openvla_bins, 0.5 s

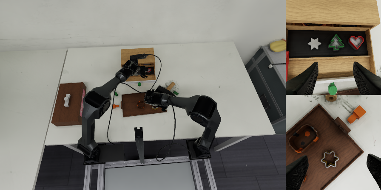R 92 47 976, 24 16 96, 83 48 -29, 94. L -30 -150 1022, 13 -4 99, 99 -9 -14, 57. Camera 954, -1 -49 -87

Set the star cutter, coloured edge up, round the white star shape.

118 135 127 127 123 119 243 112 137 66 135 182 114 163
